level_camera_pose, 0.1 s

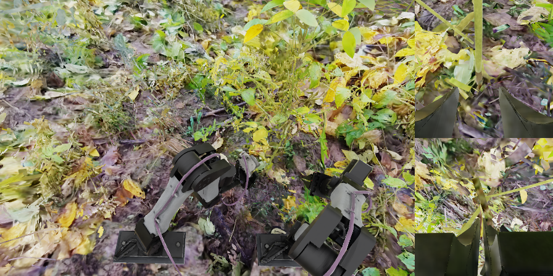R 340 822 344, 0 86 51, -33 48 -81, 3. L 175 882 409, 84 19 51, 52 0 -86, 45. Camera 981, -1 84 54, 100 2 0
R585705336500586551467548419003 L544720352584519551552500414045

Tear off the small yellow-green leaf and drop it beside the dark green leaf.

R589712335504591541467540415001 L544720352584519550551501414045
